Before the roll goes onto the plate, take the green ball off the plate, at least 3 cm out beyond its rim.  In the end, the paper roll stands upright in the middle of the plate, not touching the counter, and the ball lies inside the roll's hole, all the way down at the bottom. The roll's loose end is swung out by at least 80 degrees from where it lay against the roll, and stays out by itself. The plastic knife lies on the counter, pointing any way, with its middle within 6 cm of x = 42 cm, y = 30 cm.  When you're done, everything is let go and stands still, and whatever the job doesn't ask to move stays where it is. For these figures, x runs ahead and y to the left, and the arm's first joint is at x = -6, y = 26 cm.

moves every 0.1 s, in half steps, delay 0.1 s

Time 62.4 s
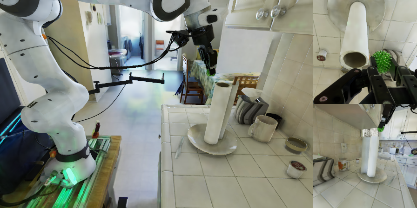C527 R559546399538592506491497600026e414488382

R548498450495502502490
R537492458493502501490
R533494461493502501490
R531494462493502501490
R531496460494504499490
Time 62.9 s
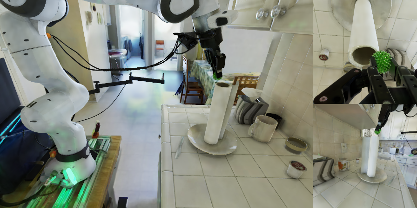C527 R564547395537593506491497600026e419488380

R532498458494504499490
R532500458494504499490
R534498459494502499490
R532496463494502499490
R531492466495502497490
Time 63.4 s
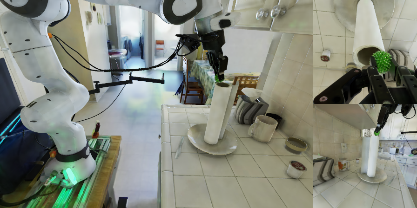C527 R565549393536593506491497600026e421488380

R527490469495502497490
R525490472495502497490
R525490472495502497490
R525490472495504497490
R522492475495504497490
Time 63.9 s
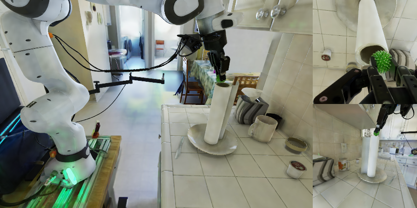C527 R566548391537593505491498600026e422488380

R517496484
R510498494
hold
hold
R496500503
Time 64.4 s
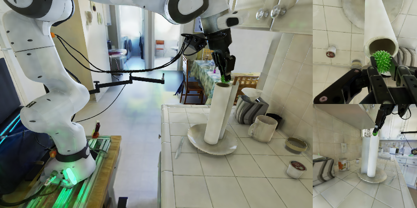C527 R569548388537593503492500600026e424488379

R496500504
R496500504
R496500504
R496500503
R496500500
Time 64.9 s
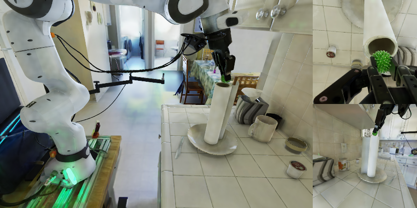C527 R569548389538593503493500600026e424488379

R496500500
R496500500
R496500500
R496500500
R496502500
R496502500
R496504500
R496502500
R498502499
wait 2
